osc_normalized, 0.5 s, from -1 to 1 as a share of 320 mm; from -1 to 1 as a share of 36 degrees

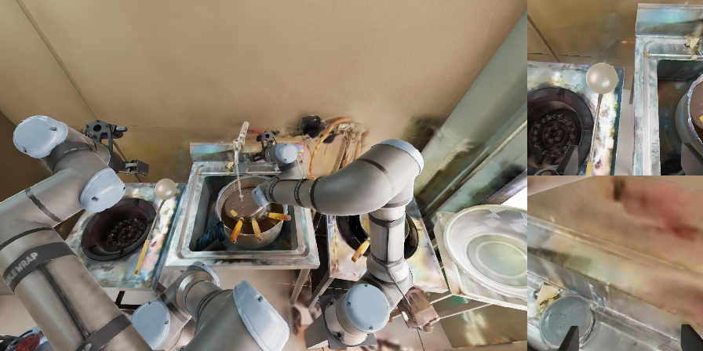R 694 -44 175, 68 29 -67, 39 -92 -1, 87. L 376 375 428, 48 2 -88, 1 -100 -2, 88. Camera -112 -6 951, 65 -4 -76, -7 -100 -1

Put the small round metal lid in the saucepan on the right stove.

[-0.006, 0.069, -0.103, 0.020, -0.040, 0.050, -0.99, 0.000, 0.000, 0.000, 0.000, 0.000, 0.000, -1.00]
